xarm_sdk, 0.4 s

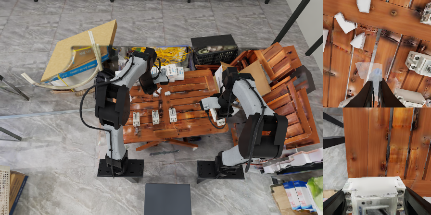R 247 -212 108, -4 13 -99, 98 19 -1, 68. L 360 103 102, 1 -11 -99, -93 -38 3, 9. Camera -136 36 883, 46 1 -89, 2 -100 0
right.set_servo_cartesian([246.6, -211.9, 107.7, -179.4, -8.0, 101.1])
right.set_gripper_position(588)
left.set_servo_cartesian([359.8, 103.5, 102.1, 178.3, -6.4, -67.6])
left.set_gripper_position(78)

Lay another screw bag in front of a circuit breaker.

right.set_servo_cartesian([246.7, -211.9, 107.9, -179.4, -8.0, 101.1])
right.set_gripper_position(540)
left.set_servo_cartesian([360.4, 100.6, 111.0, 179.0, -7.3, -67.6])
left.set_gripper_position(28)
